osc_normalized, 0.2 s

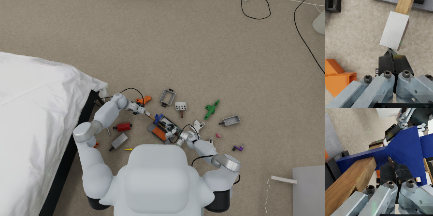R 438 11 96, 53 83 -18, 38 -4 92, 0. L 524 124 68, 5 -51 -86, -92 32 -24, 0. Camera 43 -14 1495, 34 0 -94, 1 -100 0

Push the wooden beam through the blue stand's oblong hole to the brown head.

[0.000, -0.002, -0.002, 0.000, 0.000, 0.000, 1.00, -0.061, -0.079, 0.007, 0.000, 0.000, 0.000, 0.99]
